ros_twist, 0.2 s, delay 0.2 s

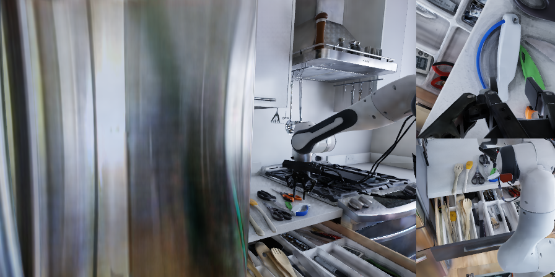R 674 7 71, 0 0 -100, 84 54 0, 38. Camera -43 724 427, 94 -33 -10, -33 -94 2

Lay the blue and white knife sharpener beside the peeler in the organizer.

twist: {linear: {x: 0.004, y: 0.003, z: -0.075}, angular: {x: 0.00, y: 0.00, z: -0.05}}
gripper: {position: 0.038}
